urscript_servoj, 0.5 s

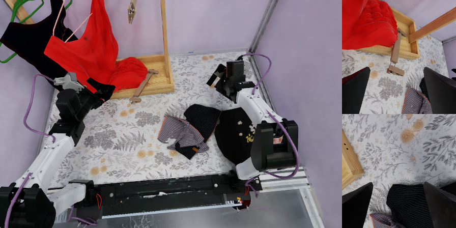R joints 1 88 62 -18 2 38, 410 -284 140, 72 -2 -69, -43 -80 -42, 86. L joints -8 66 43 8 8 -40, 374 208 225, 93 -26 -26, -3 -77 63, 86. Camera -131 -41 898, 48 -2 -88, -8 -100 -2
servoj([0.0168, 1.5313, 1.0787, -0.3226, 0.0364, 0.6568]) # right
rq_move(0) # right
servoj([-0.1404, 1.1502, 0.7450, 0.1352, 0.1375, -0.6959]) # left
rq_move(0) # left

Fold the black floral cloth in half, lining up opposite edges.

servoj([-0.0811, 1.9071, 1.4937, -0.9317, 0.4257, 1.0417]) # right
